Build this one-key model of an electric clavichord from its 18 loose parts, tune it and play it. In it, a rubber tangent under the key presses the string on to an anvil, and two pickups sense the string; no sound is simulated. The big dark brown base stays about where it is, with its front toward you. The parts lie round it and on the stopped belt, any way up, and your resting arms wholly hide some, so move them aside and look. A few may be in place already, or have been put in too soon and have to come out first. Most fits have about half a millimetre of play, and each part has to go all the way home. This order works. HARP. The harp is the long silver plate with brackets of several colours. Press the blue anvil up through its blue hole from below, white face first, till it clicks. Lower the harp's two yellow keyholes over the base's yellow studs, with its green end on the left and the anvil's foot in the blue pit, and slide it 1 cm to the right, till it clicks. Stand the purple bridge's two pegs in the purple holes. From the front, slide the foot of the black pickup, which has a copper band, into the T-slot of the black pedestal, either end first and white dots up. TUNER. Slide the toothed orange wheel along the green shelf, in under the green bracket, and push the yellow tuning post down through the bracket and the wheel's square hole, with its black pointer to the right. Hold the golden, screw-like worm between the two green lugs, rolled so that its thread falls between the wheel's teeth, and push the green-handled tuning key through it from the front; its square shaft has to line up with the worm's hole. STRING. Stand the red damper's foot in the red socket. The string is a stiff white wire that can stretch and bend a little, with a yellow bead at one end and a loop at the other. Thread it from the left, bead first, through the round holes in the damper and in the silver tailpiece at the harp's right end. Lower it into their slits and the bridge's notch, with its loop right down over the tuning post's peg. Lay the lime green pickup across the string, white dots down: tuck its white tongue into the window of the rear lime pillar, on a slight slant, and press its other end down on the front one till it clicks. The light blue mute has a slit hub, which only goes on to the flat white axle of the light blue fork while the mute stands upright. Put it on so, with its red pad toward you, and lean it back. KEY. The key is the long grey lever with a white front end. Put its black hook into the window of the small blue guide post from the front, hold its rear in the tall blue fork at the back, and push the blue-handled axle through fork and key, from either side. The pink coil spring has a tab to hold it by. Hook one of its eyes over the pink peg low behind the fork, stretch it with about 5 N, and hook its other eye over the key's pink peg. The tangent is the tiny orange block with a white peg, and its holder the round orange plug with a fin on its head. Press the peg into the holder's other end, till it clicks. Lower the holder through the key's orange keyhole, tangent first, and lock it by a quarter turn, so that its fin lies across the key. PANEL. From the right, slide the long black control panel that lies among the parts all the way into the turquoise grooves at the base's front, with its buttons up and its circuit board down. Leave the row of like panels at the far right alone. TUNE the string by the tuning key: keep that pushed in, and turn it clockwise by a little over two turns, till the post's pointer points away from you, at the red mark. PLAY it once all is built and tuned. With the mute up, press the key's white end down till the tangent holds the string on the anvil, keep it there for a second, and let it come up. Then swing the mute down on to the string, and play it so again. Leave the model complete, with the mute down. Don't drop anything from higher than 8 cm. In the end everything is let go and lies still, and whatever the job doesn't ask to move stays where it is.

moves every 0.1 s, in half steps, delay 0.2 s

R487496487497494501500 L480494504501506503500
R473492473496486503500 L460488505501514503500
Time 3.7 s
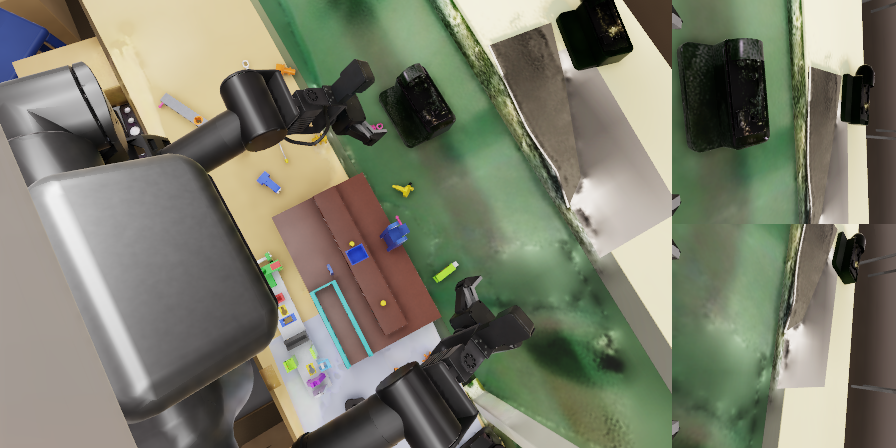C579 R580701249566556550561499421107e473669176 L525705348576559529536500407107e407670298

R455488451492478503494 L426482514504524506495e415468563
R441484435489472504494e495460388 L403478516504530509495e394452574
R427482419487466504490e492440369 L379472527507536513491
R418482408482462505493 L369470522504542513493
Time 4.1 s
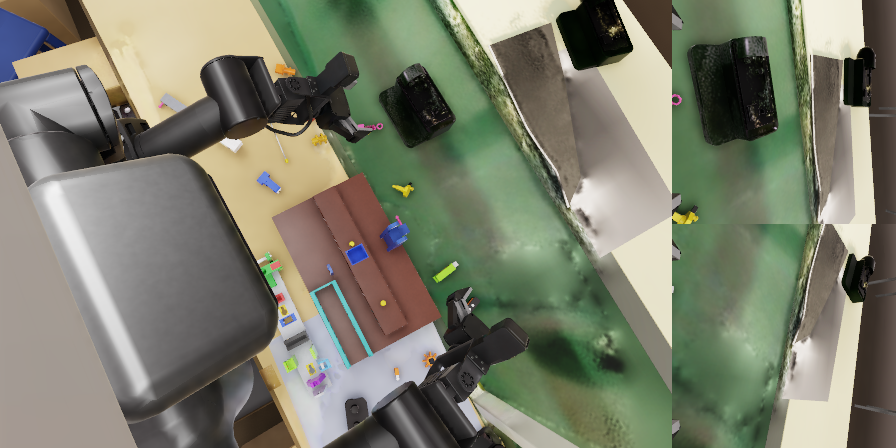C579 R573699243558559556571499429104e472666165 L515702349578560519523500403104e397665304

R419486402479462505491 L360478531508542520491
R421490398476462508494 L357488536510542525494
R426500394471464510492 L361500542512544535493
R429504391468466511495 L361510551515544541495
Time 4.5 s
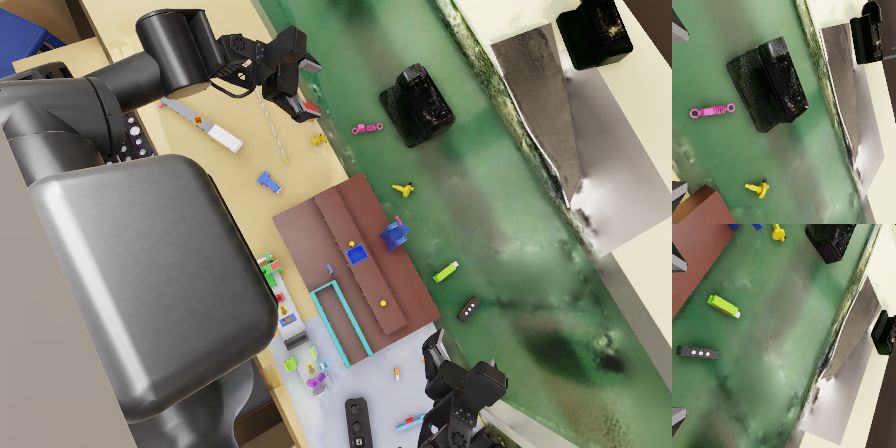C579 R557695226539568562587495451094e471651141 L491695353574567497492504400094e375649318

R435510387462468514494 L366520558519544547494
R438514387457470514500 L369532562519542552500
R447514395461472512495 L384530558518538549495
R449516405464474513500 L394528552518534545500
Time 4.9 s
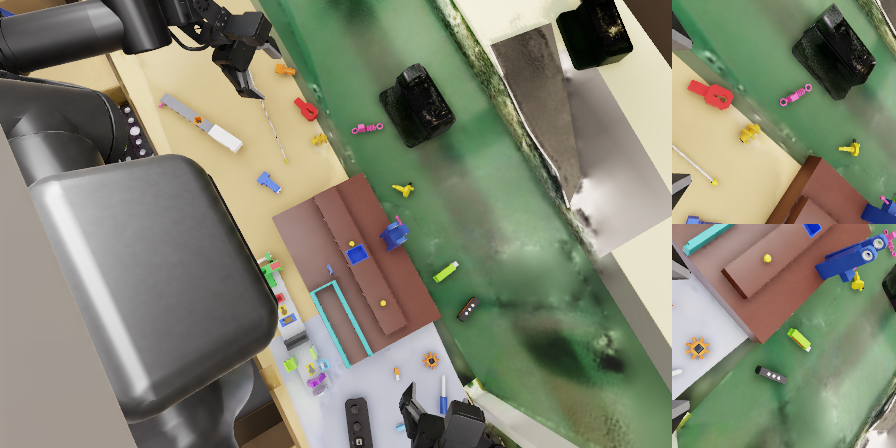C579 R543696204518584551597494475086e470631125 L464697363549586485459508409087e365628330

R458512423471480510500 L415524540515528537500
R466508438476482508500 L430520532512522530500
R473506460484488505500 L454512522507516521500
R484504474489492504500 L471508514504510513500
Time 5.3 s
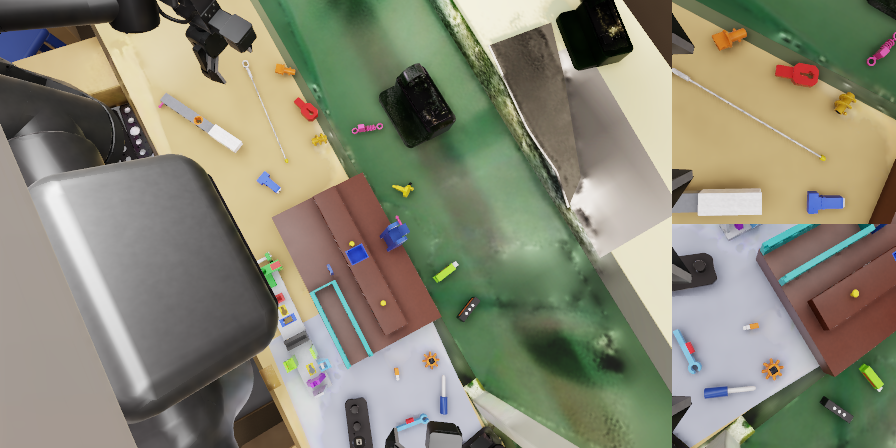C579 R535698186505595532600498492083e473617119 L445702373519598489438503422083e365616338

R489502490496496503500 L487504507502504505500
L495502502
hold
hold
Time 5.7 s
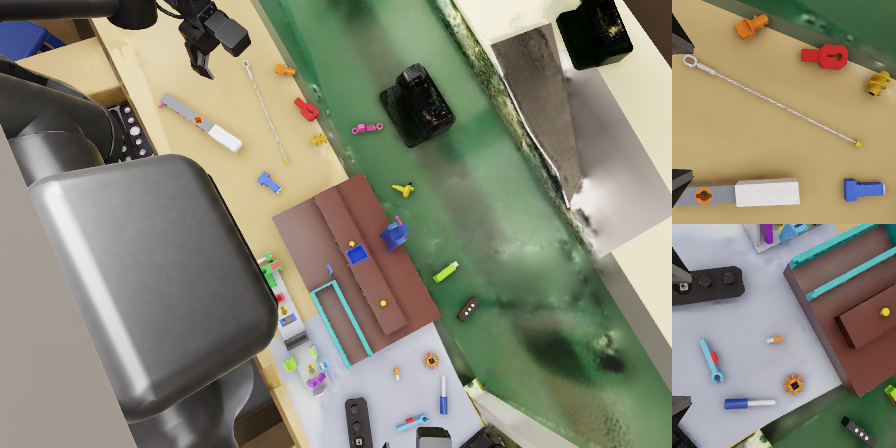C579 R532699182501597526600500497083e473613117 L440704375511599491433500425083e366613340

hold
R499506506506498501500 L504502482502498501500
R500512513513494502500 L507506463504496502500
R499522520519492503500 L515512429508494502492
R499526529526490502500 L520516411511492501492
R498530530529488501500 L524520389511492501490
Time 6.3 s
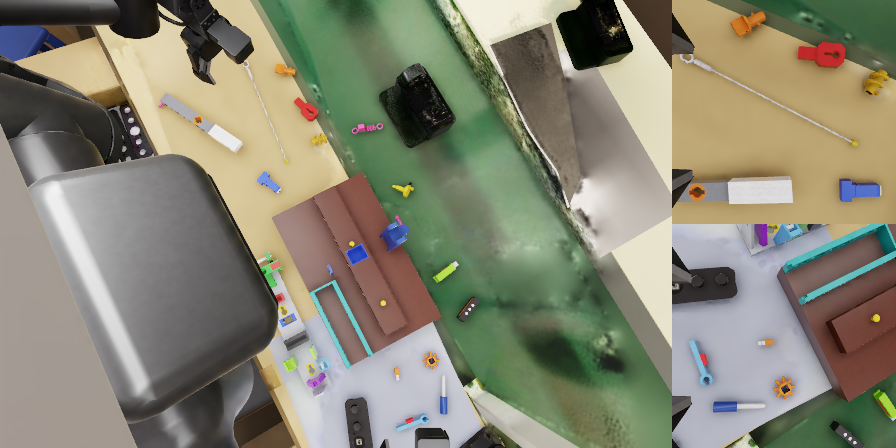C579 R531700184499595532600500501083e472613118 L441704371510599494436502424082e366614340

R500532531530488502500 L527522384511492501494
R501530525525490504500 L531520393508496502493
R502524519519492503500 L530520412507498504500
R502514514513494500500 L530520435506500505495
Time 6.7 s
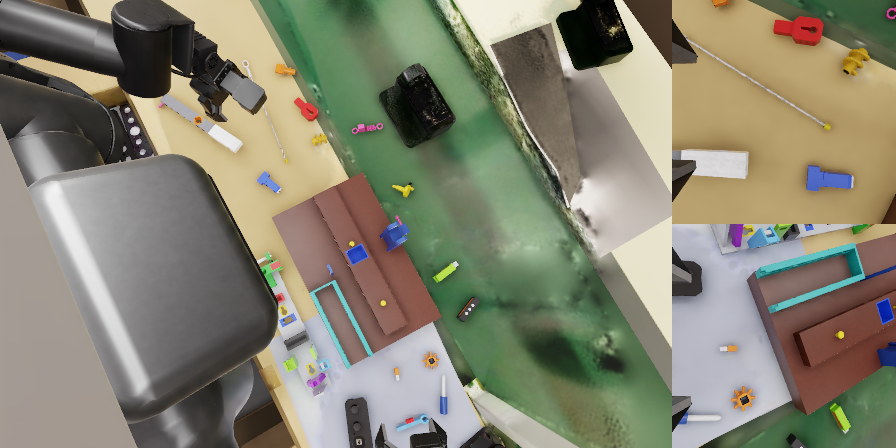C579 R531706191494586551599500510083e472617119 L444709351508600504442508419071e368617341

R502510510509496500500 L532516449504502504500
R502506505 L533514461505504503500
R503502504 L530514466505504503500
L528514471
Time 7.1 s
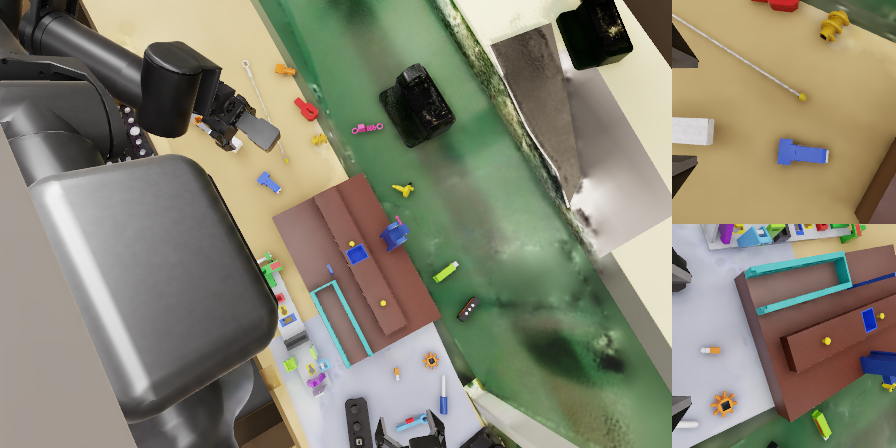C579 R531708194491581558599500515083e474619119 L447714338503600509443508419065e379626347

L525512477502502501500
L521516477502500505495
L514520471504500509495e511590434
L514536453504500515494e529600428
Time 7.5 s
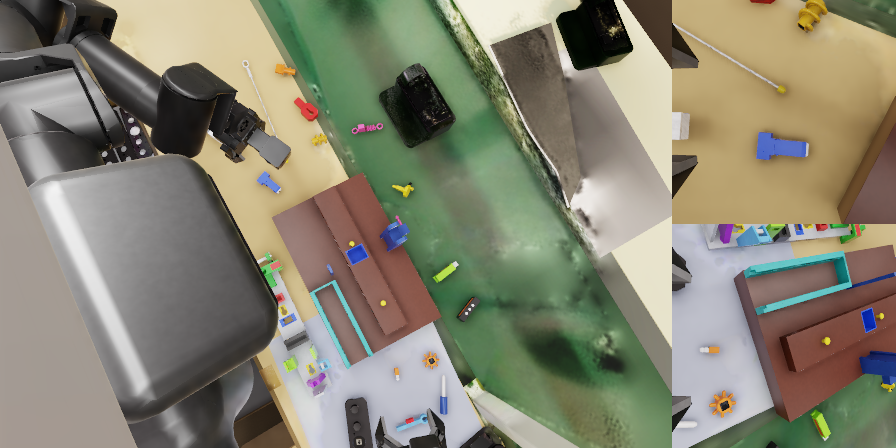C579 R531709194491581558599500515083e475620119 L452716334502599511441510420065e387634346

L520544438503502517500e550600431
L531558424503506521495e576602433
L542566420504508524500e588596430
L545558433504508520495e558580415
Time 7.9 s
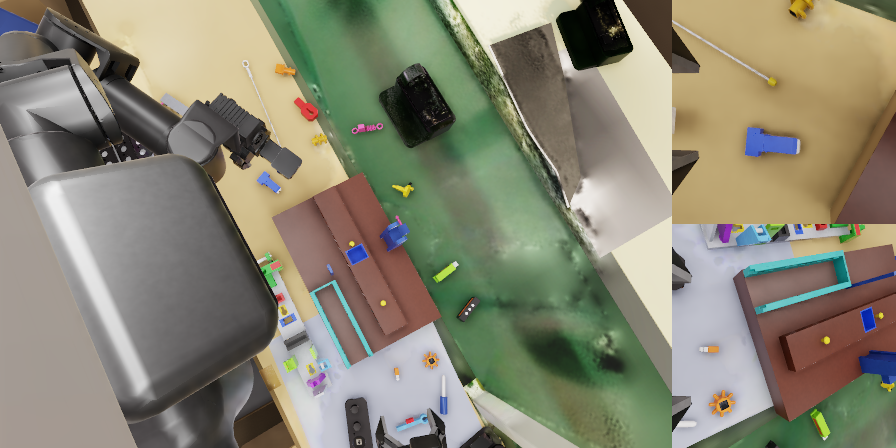C579 R531709194491581558599500515083e475620119 L454721329494599513441507420058e390648336

L538546450503506513500
L512530466501498512500e474554333
L492528467495494511500e490528390
L495514484497496505500
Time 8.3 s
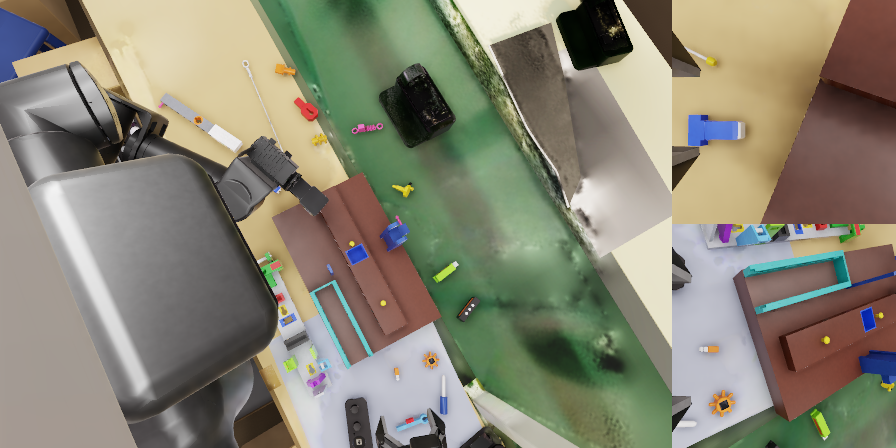C579 R531709194491581558599500515083e475620119 L463731319484597518434503425053e398663316

L500504496
hold
hold
hold
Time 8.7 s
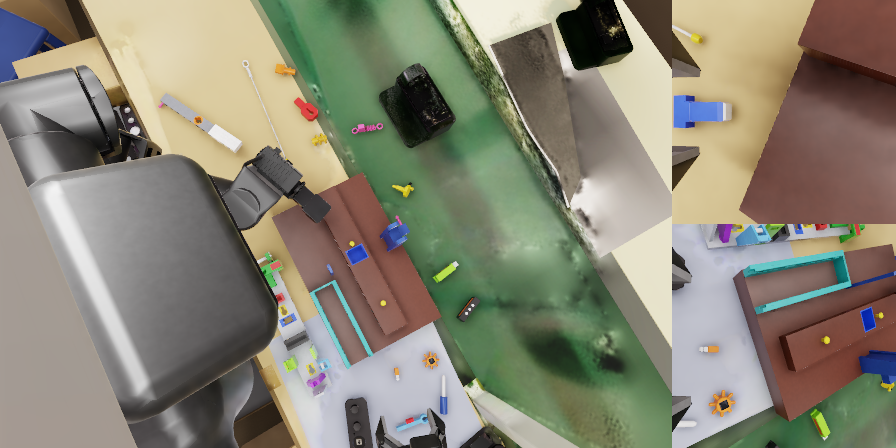C579 R531709194491581558599500515083e475620119 L462733315480597516436499423053e397666304

L499514502500500500484
L496526503500500500484
L496526503500500500489
L496520503500498500492
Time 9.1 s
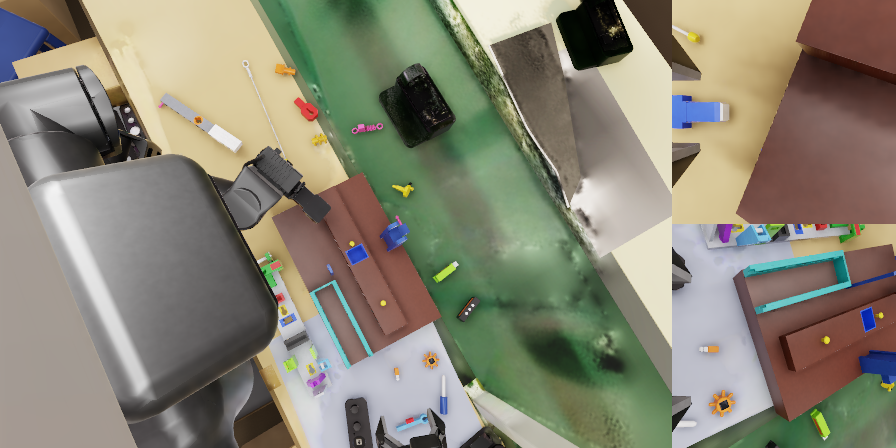C579 R531709194491581558599500515083e475620119 L462735316480597516436499423044e397666304

L497516501500498500494e499502484
L499516502e499502484
L496516498
L497514501
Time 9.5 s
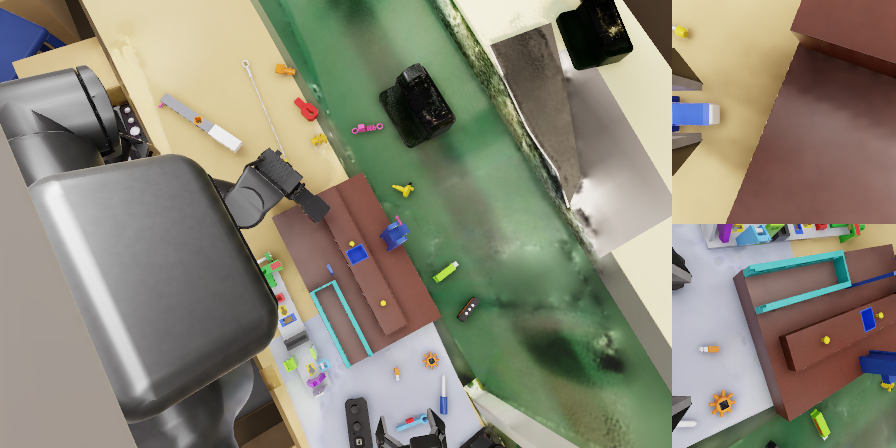C579 R531709194491581558599500515083e475620119 L461739316480597516436500423032e397667302

L498510499
L500508500
L500506500
L499504502500500500476
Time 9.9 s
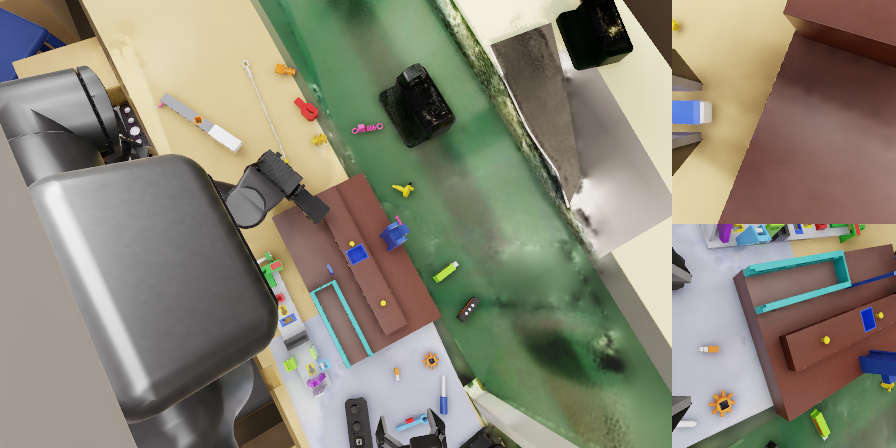C579 R531709194491581558599500515083e475620119 L461742316480597516436499423032e398667301

L500502500500500500476
L500500500500500500485
L500500500500500500491
L500502500500500500491
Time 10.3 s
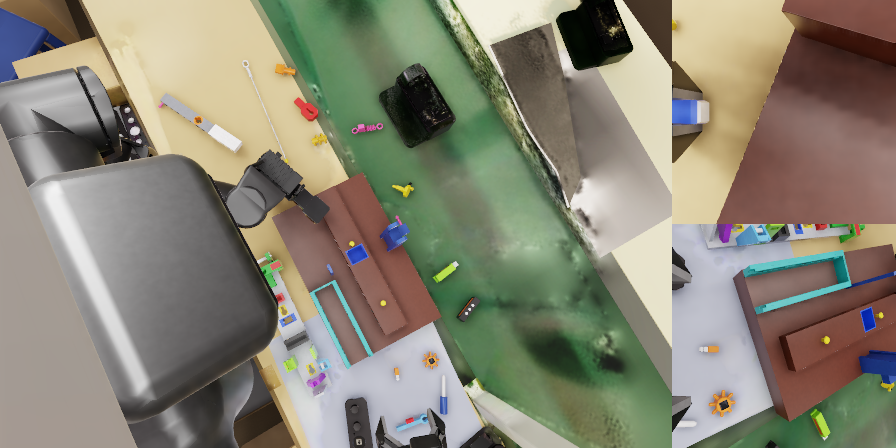C579 R531709194491581558599500515083e475620119 L461742317480597516436500423017e398667301

L500502500500500500491
L500500500
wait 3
L500482500
L500462500
L504448497489504490490
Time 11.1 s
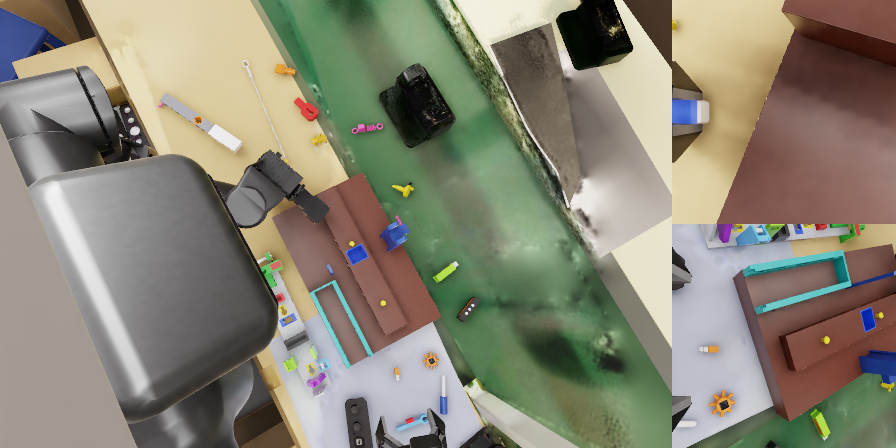C579 R531709194491581558599500515083e475620119 L461742316479597516436499423017e397667301

L503444495478508482490
L501442498472510475490
L501446498468510471490
L499448497465512471490
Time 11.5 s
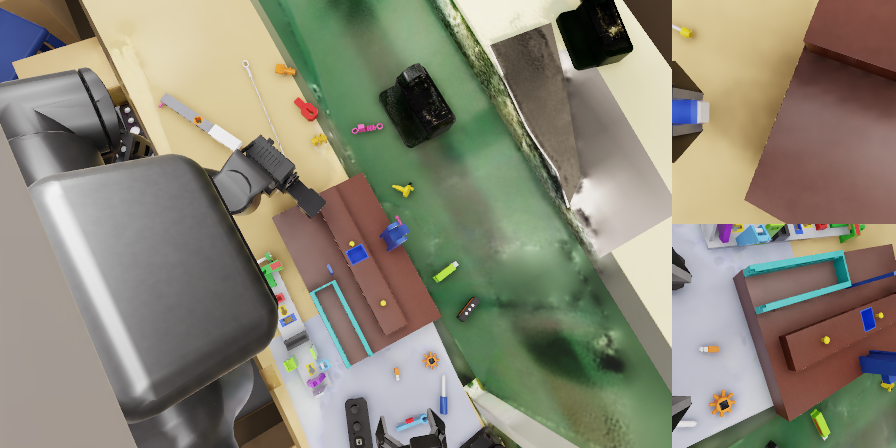C579 R531709194491581558599500515083e475620119 L462732314488599504434495425017e391663306

L497446501467512472490
L496446503465510471490
L496446500463510471490
L496448498462510468490
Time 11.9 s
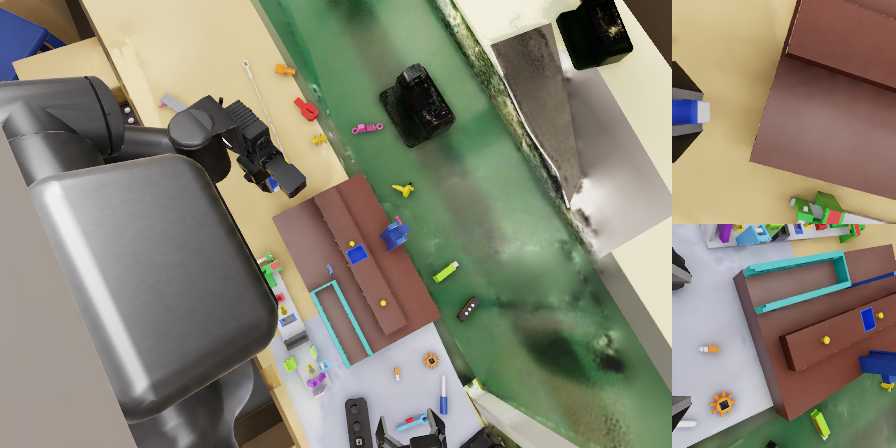C579 R531709194491581558599500515083e475620119 L464722311509597476426490434017e378654313

L499452493459510466490
L503476477456510467490
L509494460454512466490e504504497
L512508453454512466490e521518504
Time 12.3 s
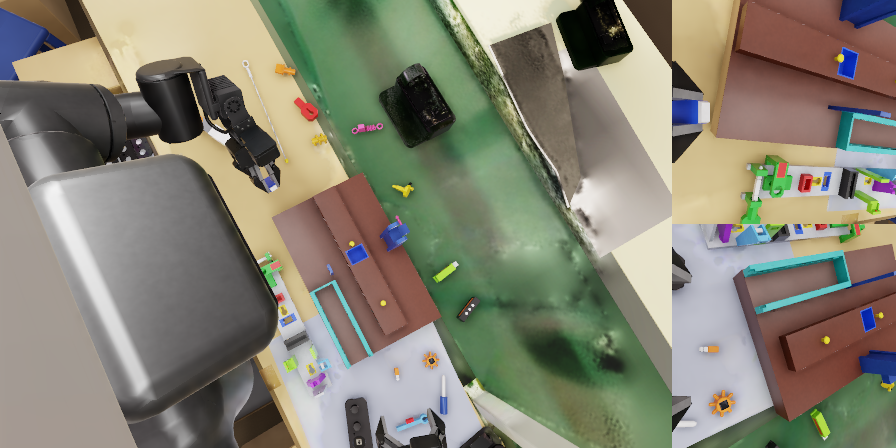C579 R531709194491581558599500515083e475620119 L465711307528579446417491444018e370648312

L513514455454512466490
L512524468461510471490
L511534479467510477490
L511528487476508481490
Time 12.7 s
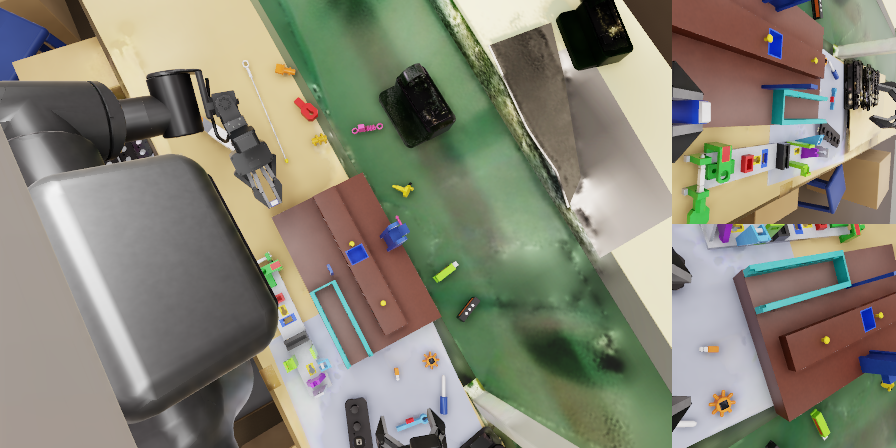C579 R531709194491581558599500515083e475620119 L467712297538548421411495455018e374652311

L512522490483504485490
L508514493489502490490
L505510494492502494490
L505502498
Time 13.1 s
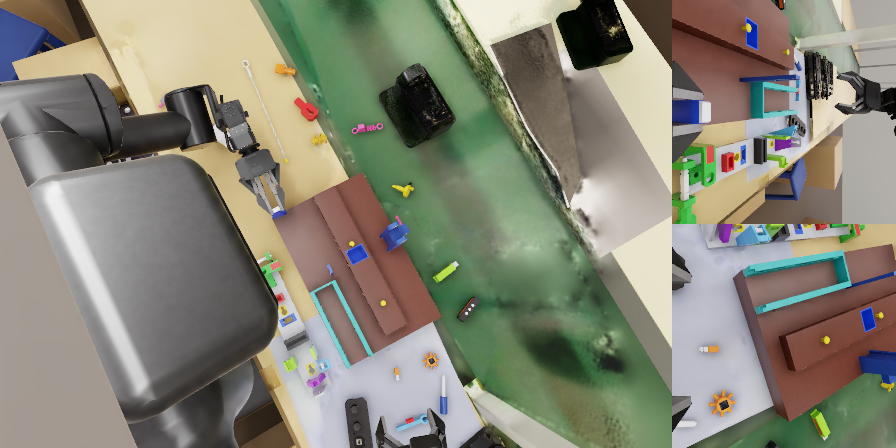C579 R531709194491581558599500515083e475620119 L468717294539529413409500459018e384659311

L503500499
hold
hold
hold
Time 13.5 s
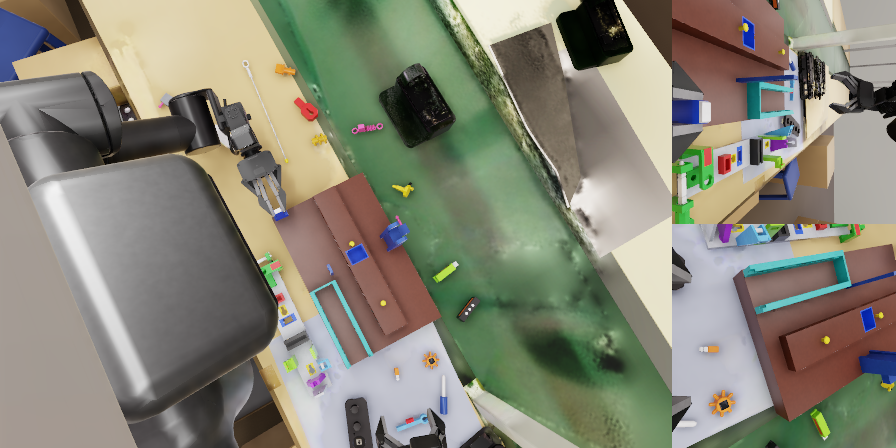C579 R531709194491581558599500515083e475620119 L468718294539526412408501460018e387660310

L500506500
L501512498
L503516499
L503512499
L502508501e506500514
L502506501e504498515
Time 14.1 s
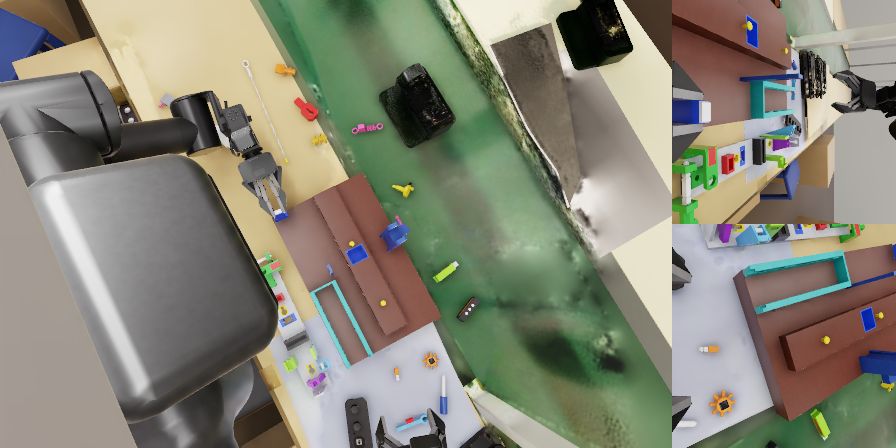C579 R531709194491581558599500515083e475620119 L468720294539526412408501460018e388661310

L499506502
hold
hold
hold
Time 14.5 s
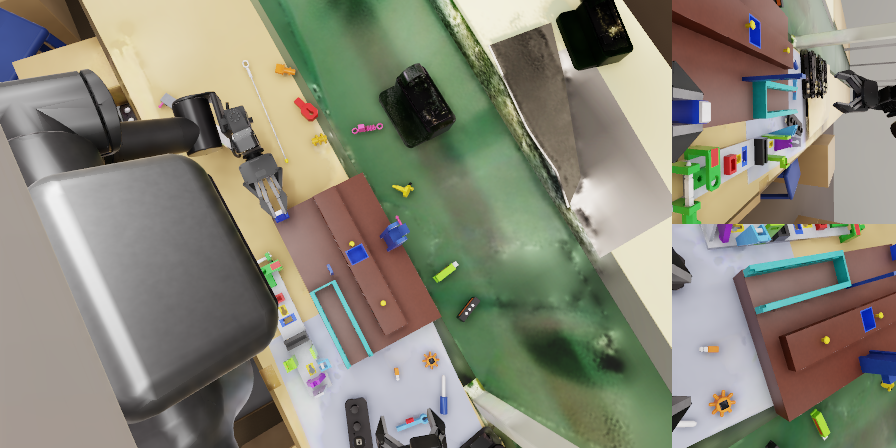C579 R531709194491581558599500515083e475620119 L468721294539526411408501460018e389661312

L501500503500500500514
L499500502500500500513
L499500502500500500510
hold
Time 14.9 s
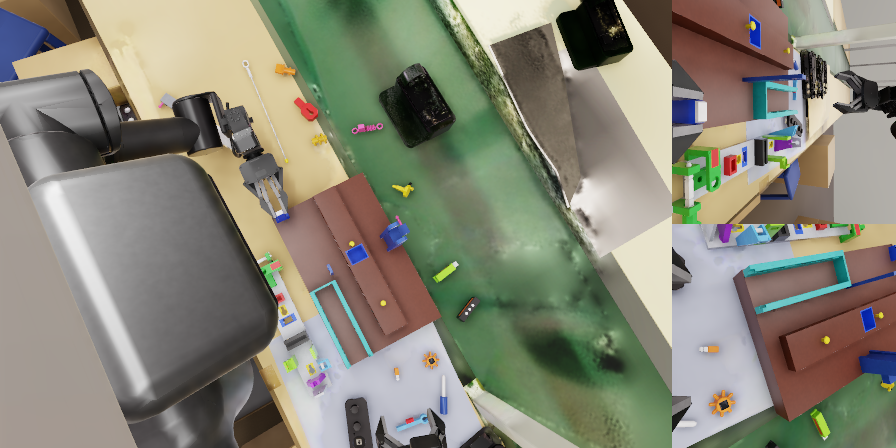C579 R531709194491581558599500515083e475620119 L469721294539526412408501460023e389661312

hold
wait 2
L495484511
L489468521
L486462529
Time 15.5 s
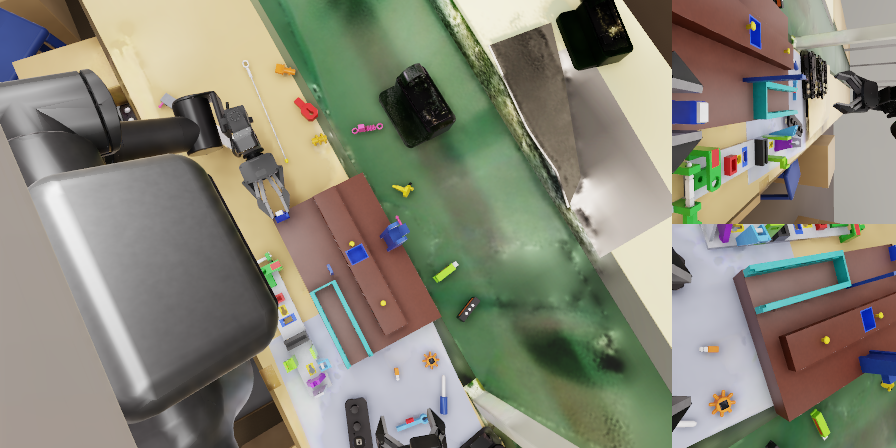C579 R531709194491581558599500515083e475620119 L468720294539525411408501460029e389661312

L486462529
L490478515
L496494504e492490512
Le498494508
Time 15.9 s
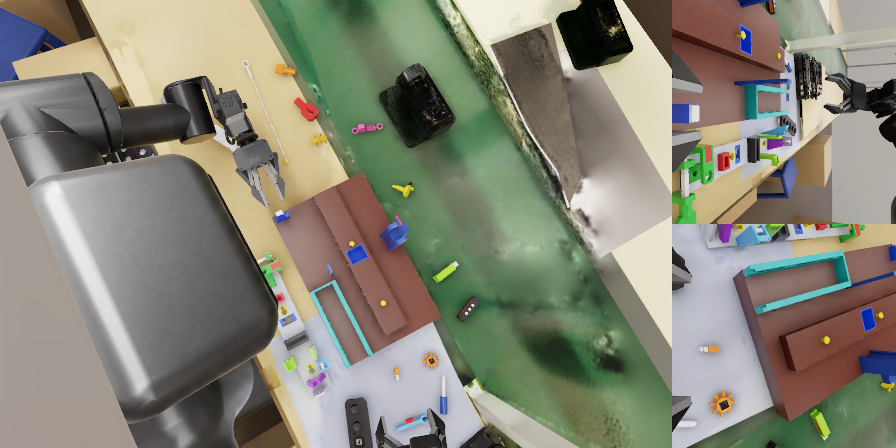C579 R531709194491581558599500515083e475620119 L466713299539525411408501460029e385657315

hold
hold
hold
Le497486528
